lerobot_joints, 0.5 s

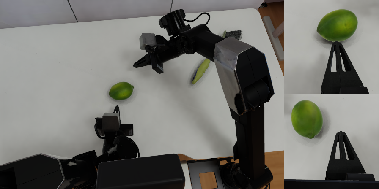R joints 23 130 -100 31 53 -54, 388 -25 84, -4 85 -52, 100 2 -5, 0. L joints -72 110 -27 -50 62 -30, 242 54 65, 94 -11 -31, -12 -99 0, 0. Camera 66 -7 673, 34 -4 -94, -11 -99 0
{"right_j1.pos": 22.7, "right_j2.pos": 130.2, "right_j3.pos": -99.9, "right_j4.pos": 30.7, "right_j5.pos": 52.8, "right_j6.pos": -54.0, "right_grip.pos": 0, "left_j1.pos": -72.2, "left_j2.pos": 109.9, "left_j3.pos": -27.0, "left_j4.pos": -49.7, "left_j5.pos": 61.9, "left_j6.pos": -30.5, "left_grip.pos": 0}

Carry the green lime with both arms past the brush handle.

{"right_j1.pos": 23.9, "right_j2.pos": 135.4, "right_j3.pos": -106.1, "right_j4.pos": 34.1, "right_j5.pos": 54.9, "right_j6.pos": -55.9, "right_grip.pos": 0, "left_j1.pos": -74.2, "left_j2.pos": 112.3, "left_j3.pos": -27.8, "left_j4.pos": -51.0, "left_j5.pos": 63.3, "left_j6.pos": -31.2, "left_grip.pos": 0}
